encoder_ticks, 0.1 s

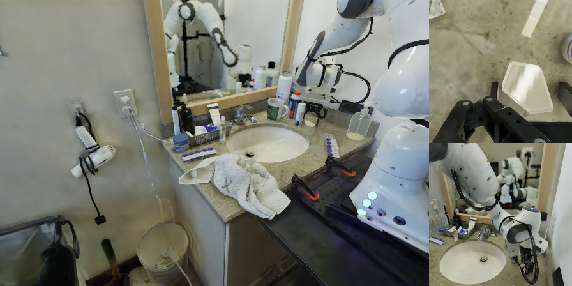R joints -27 40 -11 -109 14 148 19, 490 -385 9, 0 0 -100, 92 38 0, 71. Camera -104 622 498, 72 -46 -51, -54 -84 0
1743,2500,1920,806,2207,3736,2264,71

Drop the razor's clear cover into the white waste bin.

1743,2496,1920,801,2207,3735,2264,71
